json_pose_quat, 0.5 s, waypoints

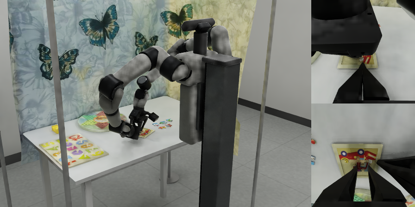R 315 92 20, 1 -1 -100, -36 93 -1, 27. L 281 126 16, 31 -79 -53, -94 -35 -3, 0. Camera -1113 1165 818, 72 -60 -34, -64 -77 0
{"right": {"position": [0.315, 0.092, 0.020], "rotation": [0.003, -0.182, 0.983, -0.004], "gripper": 0.027}, "left": {"position": [0.281, 0.126, 0.016], "rotation": [0.265, 0.714, -0.507, 0.405], "gripper": 0.000}}

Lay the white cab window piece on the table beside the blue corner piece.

{"right": {"position": [0.297, -0.098, 0.024], "rotation": [0.000, 0.034, 0.999, 0.000], "gripper": 0.022}, "left": {"position": [0.271, 0.133, 0.000], "rotation": [0.260, 0.726, -0.509, 0.383]}}
